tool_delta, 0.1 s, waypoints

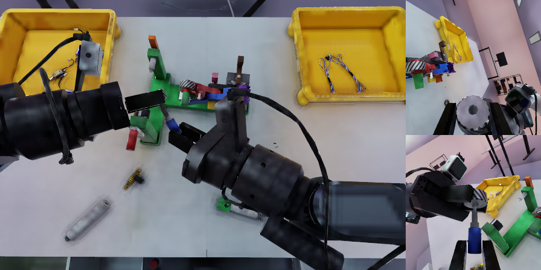R -42 360 112, -84 19 52, 53 53 66, 16. L -76 334 163, 91 22 35, 33 -89 -31, 36. Camera 602, 0 96 29, 100 0 0

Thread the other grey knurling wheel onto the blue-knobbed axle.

R500500500500500500484 L498501500500494500497
